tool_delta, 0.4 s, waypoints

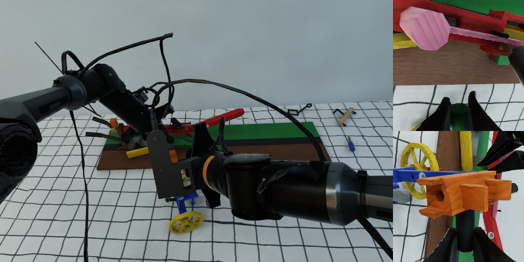R -27 384 313, -36 63 69, -15 -77 62, 12. L -104 452 441, 47 88 11, 85 -48 21, 11. Camera 550, -4 70 72, 100 5 0

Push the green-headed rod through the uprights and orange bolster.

R500499501501505497488 L500500500500500500489
